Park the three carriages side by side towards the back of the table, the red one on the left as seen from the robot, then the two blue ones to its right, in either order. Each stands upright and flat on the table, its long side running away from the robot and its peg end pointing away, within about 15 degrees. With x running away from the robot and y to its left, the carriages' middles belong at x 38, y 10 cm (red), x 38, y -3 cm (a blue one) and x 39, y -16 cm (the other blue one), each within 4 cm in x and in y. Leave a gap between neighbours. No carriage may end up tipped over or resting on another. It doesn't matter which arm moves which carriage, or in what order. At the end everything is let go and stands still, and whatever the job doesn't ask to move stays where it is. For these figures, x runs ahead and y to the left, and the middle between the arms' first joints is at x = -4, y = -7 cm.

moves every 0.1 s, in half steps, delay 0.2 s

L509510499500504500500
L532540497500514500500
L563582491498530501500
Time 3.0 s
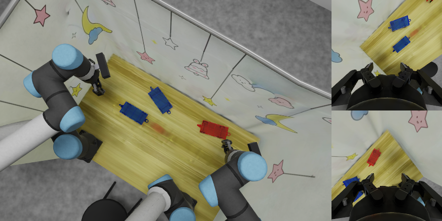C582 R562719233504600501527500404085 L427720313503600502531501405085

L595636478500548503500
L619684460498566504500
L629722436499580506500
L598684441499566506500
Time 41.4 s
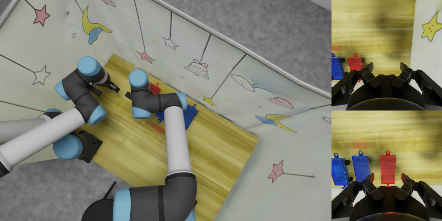C582 R471767309500600500416500555085 L425762320500600500416500555084

R496480495
R499486498
R499490498
R500494500
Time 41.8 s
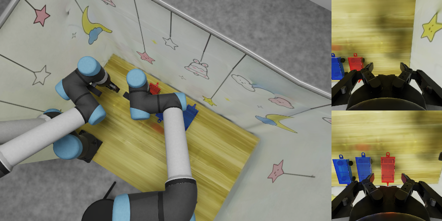C582 R471764308500600500416500555085 L425762320500600500416500555084

hold
hold
hold
hold
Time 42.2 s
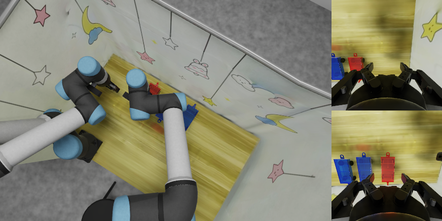C582 R471763308500600500416500555085 L425762320500600500416500555084

hold
hold
hold
hold
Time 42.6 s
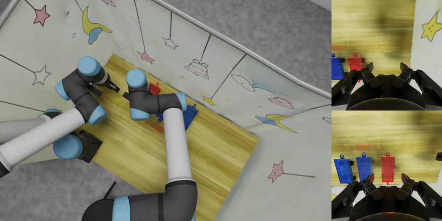C582 R471763308500600500416500555085 L425762320500600500416500555084

hold
hold
hold
hold
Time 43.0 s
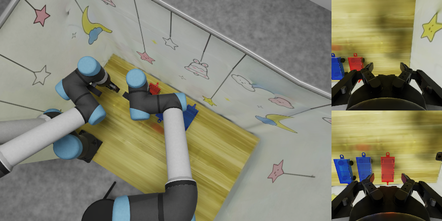C582 R471763308500600501416500555085 L425762320500600500416500555084

hold
hold
hold
hold
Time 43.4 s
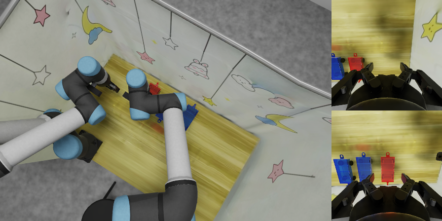C582 R471763308500600500416500555085 L425762320500600500416500555084

done
